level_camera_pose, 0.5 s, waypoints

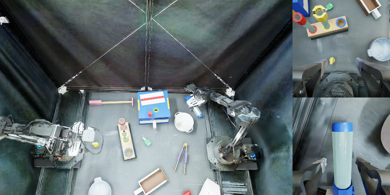R 349 1205 526, 0 100 -1, -89 0 -45, 61. L -267 960 219, 41 91 -1, -1 0 -100, 58. Camera 1228, 1 90 44, 100 -2 0
R587801382500600499411500455061 L433740305541591499499500400058

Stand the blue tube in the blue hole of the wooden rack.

R587802381501600499411500454019
